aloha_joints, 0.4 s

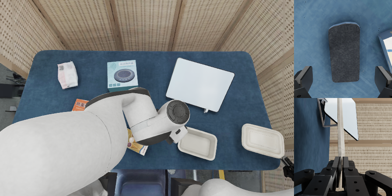R joints -60 53 -34 -112 70 56 54, 202 -622 99, 82 57 2, -1 -2 100, 3. L joints -1 2 -44 -149 19 149 27, 315 -52 107, 10 10 -99, -72 70 0, 74. Camera 145 -5 847, 38 2 -93, 8 -100 1
[-0.023, 0.038, -0.769, -2.599, 0.335, 2.602, 0.473, 0.87, -1.050, 0.925, -0.599, -1.950, 1.221, 0.984, 0.937, 0.04]

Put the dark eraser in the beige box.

[-0.048, 0.223, -0.656, -2.572, 0.649, 2.674, 0.237, 0.86, -1.048, 0.925, -0.599, -1.950, 1.221, 0.987, 0.937, 0.00]
